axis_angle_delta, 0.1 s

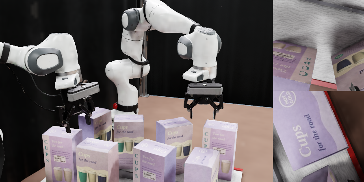R 100 -150 277, 17 0 -99, -41 -91 -7, 81. L 496 128 275, 0 5 -100, -97 -24 -1, 81. Camera 725 -1132 771, -36 89 -29, 93 38 0

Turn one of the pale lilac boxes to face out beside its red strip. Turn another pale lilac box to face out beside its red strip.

right position: -2.1 1.8 -0.3; rotation: -0.38 0.00 0.92 9.7
left position: -2.3 -0.5 0.1; rotation: -0.13 0.67 -0.73 4.1; gripper: 8.0
